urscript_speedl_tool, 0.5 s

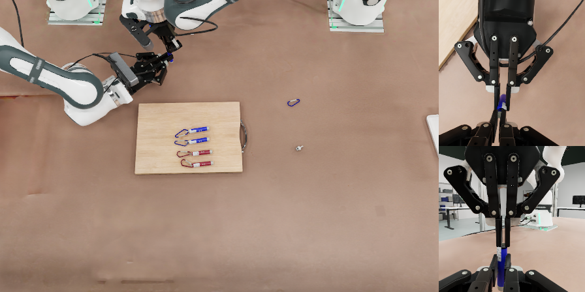R -161 943 618, 78 0 62, 62 1 -78, 13. L -150 908 625, 4 100 3, -63 0 78, 7. Camera 1030, 0 95 32, 100 0 0

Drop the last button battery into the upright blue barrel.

speedl(in_tool([0.000, 0.000, 0.000, 0.00, 0.00, 0.00]), a=5) # right
rq_move(255) # right
speedl(in_tool([0.011, 0.003, 0.002, 0.00, 0.00, 0.00]), a=5) # left
rq_move(255) # left
